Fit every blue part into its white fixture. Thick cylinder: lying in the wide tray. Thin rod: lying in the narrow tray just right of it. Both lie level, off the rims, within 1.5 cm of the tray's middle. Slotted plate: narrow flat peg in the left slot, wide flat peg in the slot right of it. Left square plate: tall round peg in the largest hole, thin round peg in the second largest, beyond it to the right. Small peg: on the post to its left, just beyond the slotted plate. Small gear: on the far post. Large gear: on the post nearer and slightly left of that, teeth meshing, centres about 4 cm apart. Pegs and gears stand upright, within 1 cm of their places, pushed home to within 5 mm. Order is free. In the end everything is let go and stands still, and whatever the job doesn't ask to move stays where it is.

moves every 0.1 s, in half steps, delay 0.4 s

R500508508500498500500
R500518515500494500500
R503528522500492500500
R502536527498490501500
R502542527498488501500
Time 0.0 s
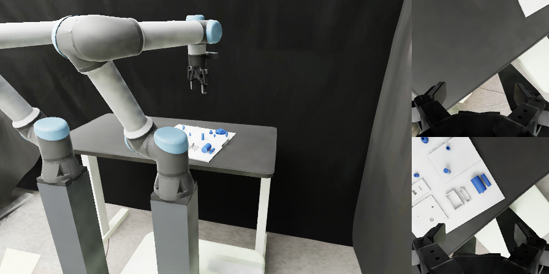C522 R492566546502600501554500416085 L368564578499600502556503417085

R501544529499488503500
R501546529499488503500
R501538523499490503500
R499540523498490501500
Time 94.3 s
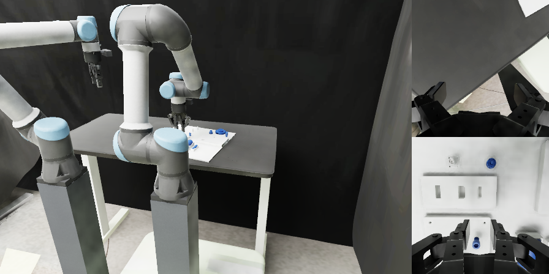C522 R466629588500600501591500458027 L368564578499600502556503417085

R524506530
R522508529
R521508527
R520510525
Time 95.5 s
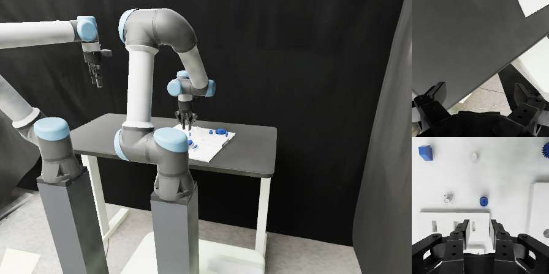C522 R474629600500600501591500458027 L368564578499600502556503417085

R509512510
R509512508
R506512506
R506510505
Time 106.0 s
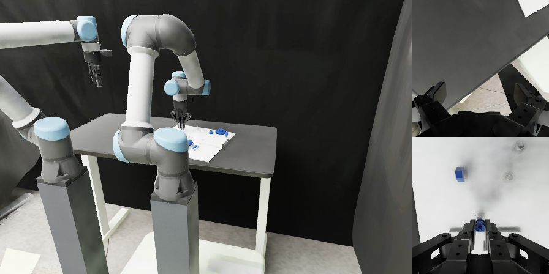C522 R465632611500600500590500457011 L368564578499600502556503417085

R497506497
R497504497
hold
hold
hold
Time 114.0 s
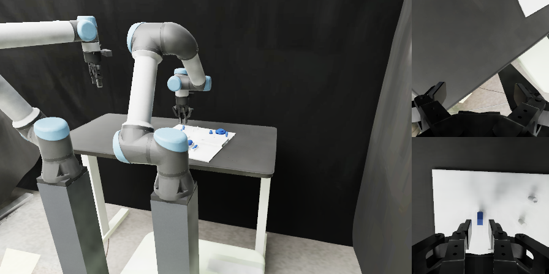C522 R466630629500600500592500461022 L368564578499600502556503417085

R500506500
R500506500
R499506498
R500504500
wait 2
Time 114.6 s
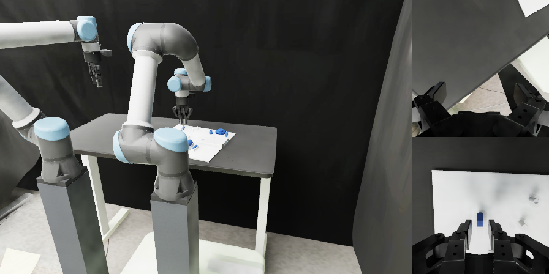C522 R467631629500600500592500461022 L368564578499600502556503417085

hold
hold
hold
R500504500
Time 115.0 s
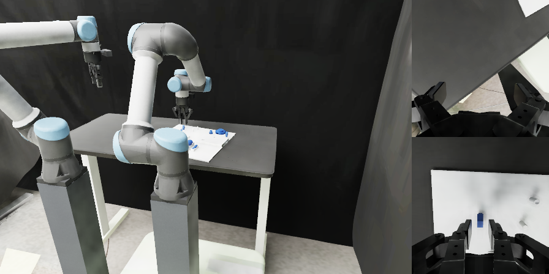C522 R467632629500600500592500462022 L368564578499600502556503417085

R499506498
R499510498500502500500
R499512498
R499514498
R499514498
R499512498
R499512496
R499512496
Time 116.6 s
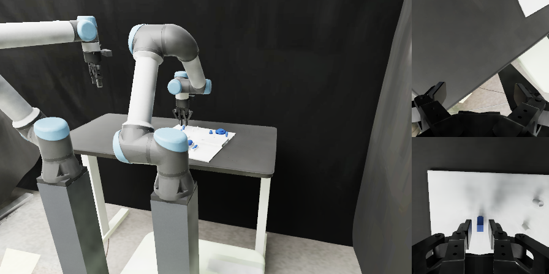C522 R467635629500600500592500461022 L368564578499600502556503417085

R499506498
R499504496
R499502496
R499502496498502501478
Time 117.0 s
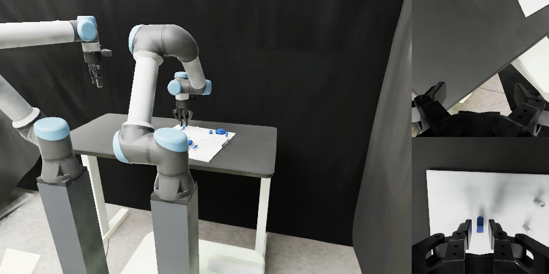C522 R467636629500600500592500461022 L368564578499600502556503417085

R499502498498502501478
R499500498500502500478
hold
R500500500500500500491
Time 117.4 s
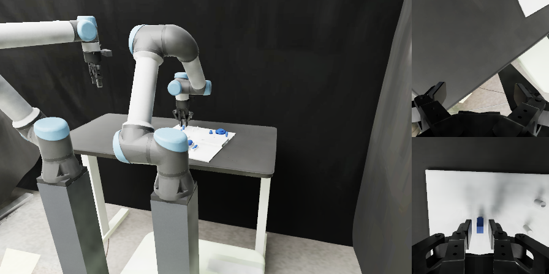C522 R467636629500600500592500461022 L368564578499600502556503417085

R500500500500500500492
R500500500500500500492
hold
hold
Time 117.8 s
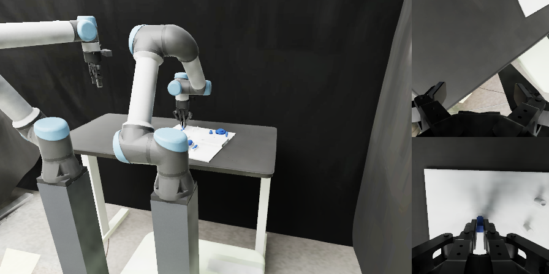C522 R466636629500600500592500460008 L368564578499600502556503417085

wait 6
R500492500
R500484500
R498480494
R495474491
R490472482
R486472475
R484474469
R483476466
R482478464
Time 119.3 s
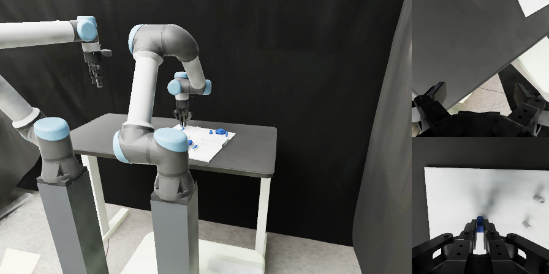C522 R466635628500600499592500460008 L368564578499600502556503417085

R482478462502502499492
R481480460
R481480460
R481482460
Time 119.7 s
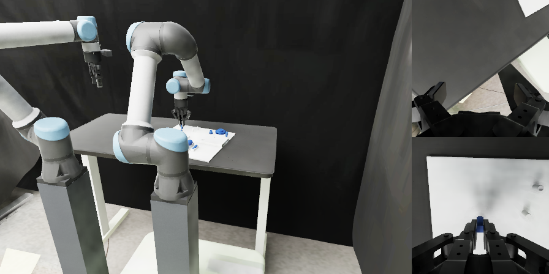C522 R464633623500600499592500460008 L368564578499600502556503417085

R479484460
R479484459
R479486459502502499492
R481486460
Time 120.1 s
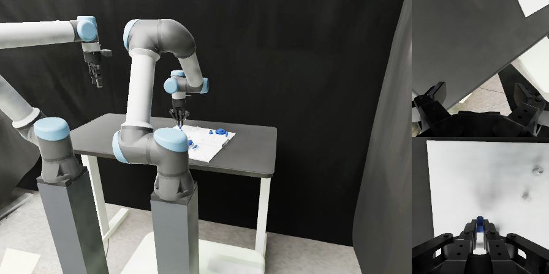C522 R462631618500600499591500459008 L368564578499600502556503417085

R482486462
R483488466
R483490467
R487492471
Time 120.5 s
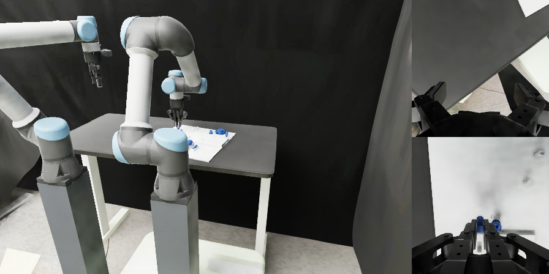C522 R459631613500600499591500459008 L368564578499600502556503417085

R488492475
R488494476502502499492
R490494480
R490494482
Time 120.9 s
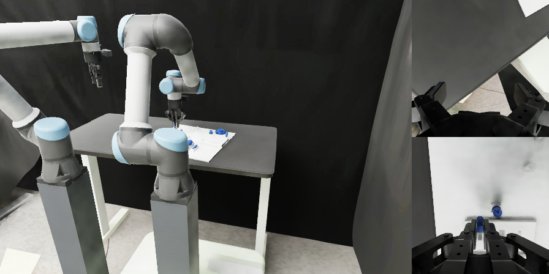C522 R457630609500600499591500459008 L368564578499600502556503417085

R493494485
R494494487
R494496487
R494496489
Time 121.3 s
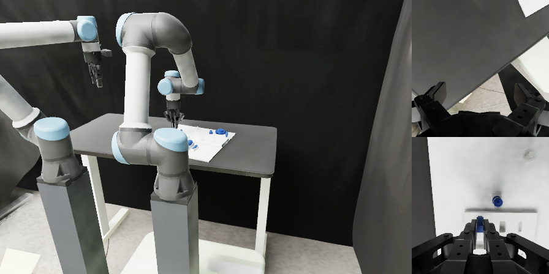C522 R456630606500600499591500458008 L368564578499600502556503417085

R495496491
R496498493
R496498495
hold
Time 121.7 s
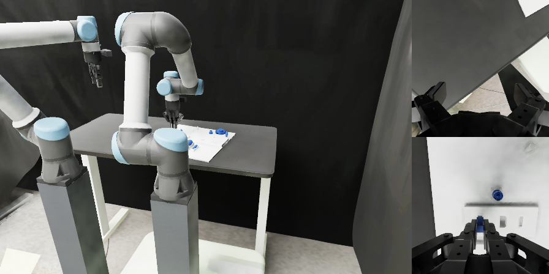C522 R455630604500600499591500458008 L368564578499600502556503417085

R500498500
R500500500
R501500502
R501502502
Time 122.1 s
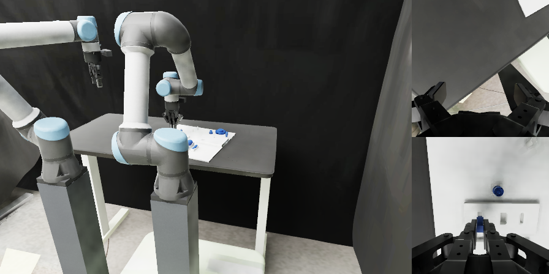C522 R454631603500600499591500458008 L368564578499600502556503417085

R501504502
R501504502
R501506502
R501506502
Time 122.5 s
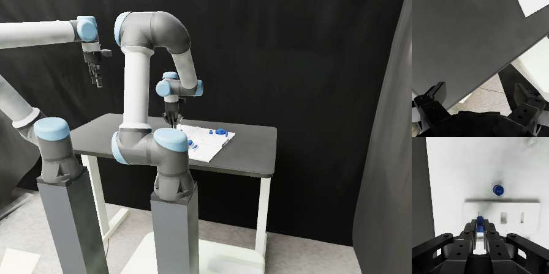C522 R454631603500600499591500458008 L368564578499600502556503417085

R501508502
R500508500
R500506500
R500504500
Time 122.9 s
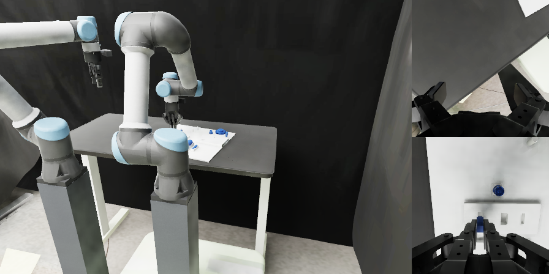C522 R454632603500600500591500458008 L368564578499600502556503417085

hold
hold
hold
R501502502
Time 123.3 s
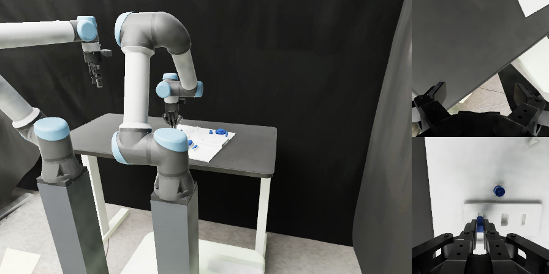C522 R454633603500600500591500458008 L368564578499600502556503417085

R503504501500502500492
R503506501
R502508499
R502506499
R502508499
R502508499
R502508499
R502508499
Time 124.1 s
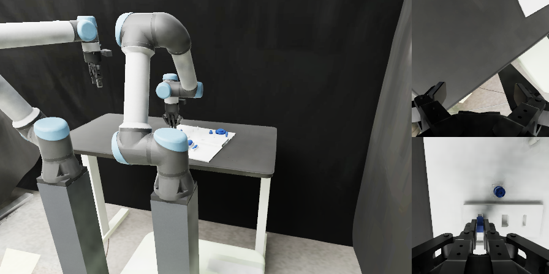C522 R454634603500600500590500457008 L368564578499600502556503417085

R502508499
R503508501
R503508501
R501508502
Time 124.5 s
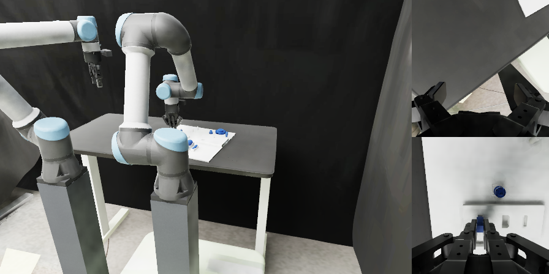C522 R454635603500600500590500457008 L368564578499600502556503417085

R502508499
R502506499
R502506499
R502504499
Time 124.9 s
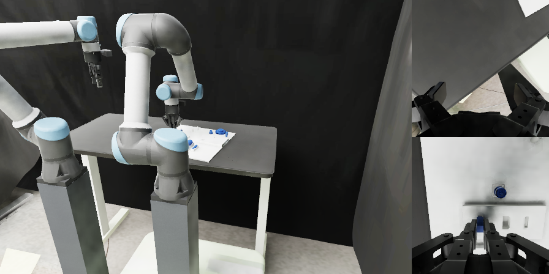C522 R454636603500600500590500457008 L368564578499600502556503417085

hold
hold
hold
hold
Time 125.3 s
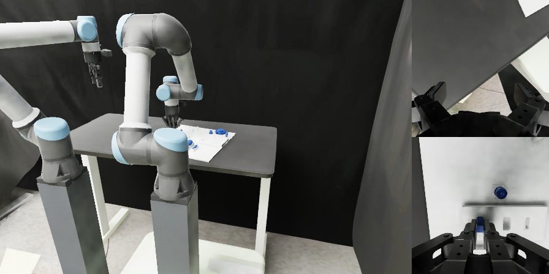C522 R454636603500600500590500457008 L368564578499600502556503417085

R502500499500500500514
R500500500500500500511
R500500500500500500511
R500500500500500500511
hold
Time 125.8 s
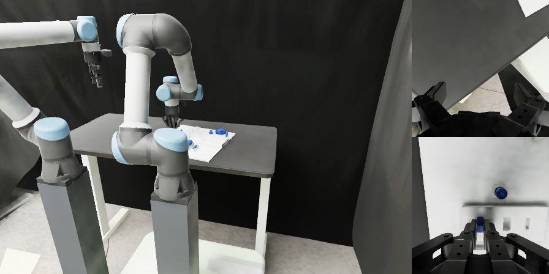C522 R454637603500600500590500457008 L368564578499600502556503417085

hold
hold
hold
R500488500
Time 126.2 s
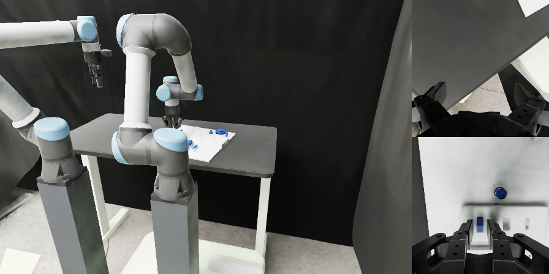C522 R454637603500600500590500457019 L368564578499600502556503417085

R500476500
R500476500
R501470502
R502468506
R506468506
R511468509
R522470510502500499510
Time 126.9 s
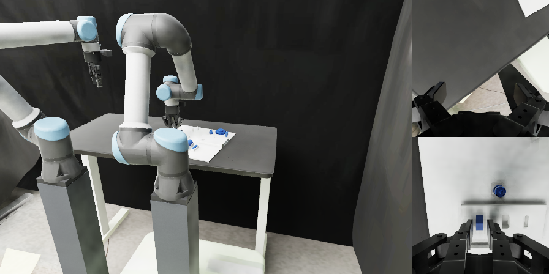C522 R454636602500600499590500457019 L368564578499600502556503417085

R531470511502500499510
R529474512502500499510
R535476512502500499510
R540478513
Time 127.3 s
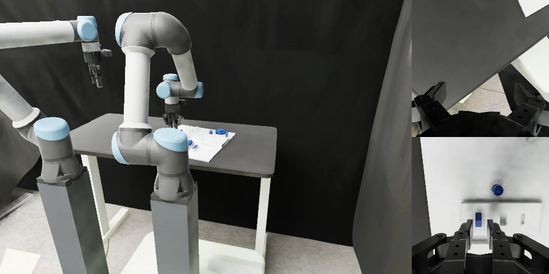C522 R455633602500600499590500457019 L368564578499600502556503417085

R544480513
R546480513
R540482513
R542484512
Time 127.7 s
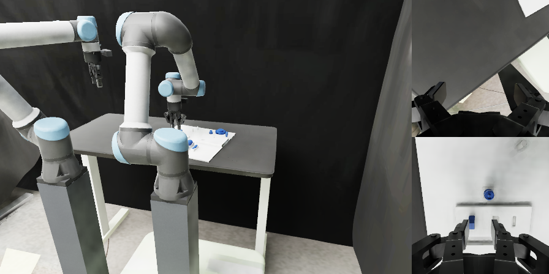C522 R459631603500600499590500457029 L368564578499600502556503417085

R542484512
R546486513
R548486514
R550488513
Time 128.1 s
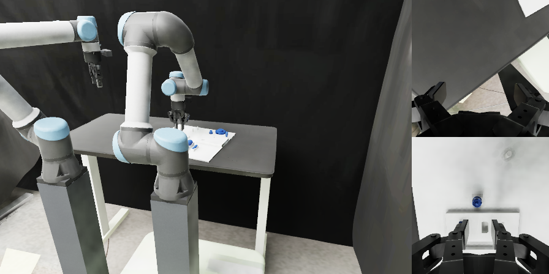C522 R464630604500600499590500457029 L368564578499600502556503417085

R550488513
R550490513
R550492512
R550494512
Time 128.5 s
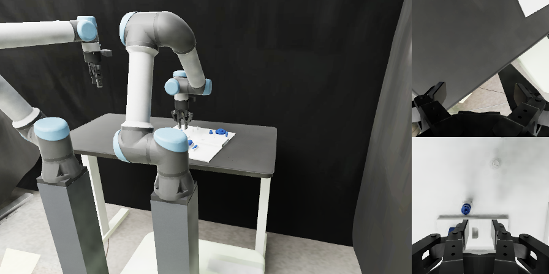C522 R469630605500600499590500457029 L368564578499600502556503417085

R550496512
R550496512
R550496513
R550498513
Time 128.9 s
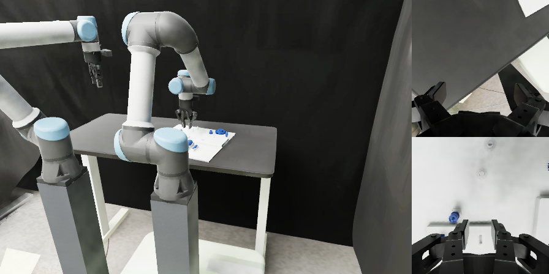C522 R475629606500600499590500457029 L368564578499600502556503417085

R552498513
R552498511
R541498510
R541498510
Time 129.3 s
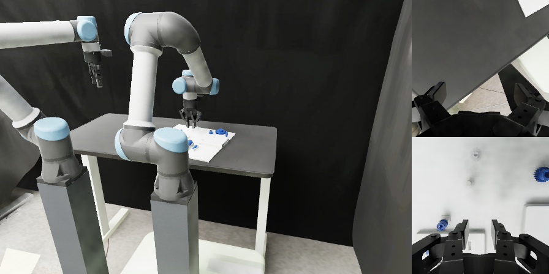C522 R481629607500600499590500457029 L368564578499600502556503417085

R541498510
R543500511
R547500510
R550500512
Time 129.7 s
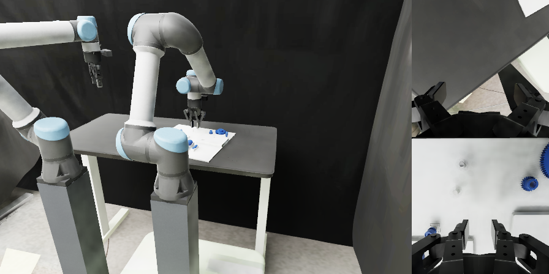C522 R487629608500600499590500457029 L368564578499600502556503417085

R550500512
R550500512
R547500510
R541500510
